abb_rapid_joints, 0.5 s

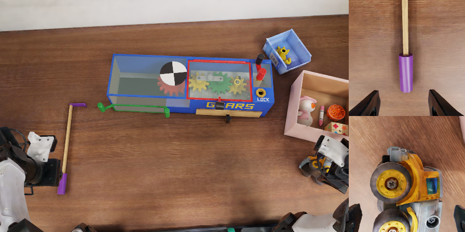R joints -52 91 52 -55 -14 -106, 179 -410 62, 14 21 -97, 80 -59 -1, 88. L joints 34 77 46 -54 4 36, 191 365 89, 10 -1 -99, -3 -100 1, 45. Camera 28 23 885, 37 -1 -93, -5 -100 -1
T_ROB_R: MoveAbsJ [-51.8,91.5,52.1,-54.7,-14.0,-105.7], vmax, fine, tool0;
T_ROB_R: g_MoveTo 87.8;
T_ROB_L: MoveAbsJ [34.4,77.2,46.1,-54.0,3.8,36.4], vmax, fine, tool0;
T_ROB_L: g_MoveTo 45.4;

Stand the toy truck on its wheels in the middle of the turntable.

T_ROB_R: MoveAbsJ [-50.1,93.9,48.4,-48.8,-14.8,-103.6], vmax, fine, tool0;
T_ROB_R: g_MoveTo 88.2;
T_ROB_L: g_MoveTo 46.1;
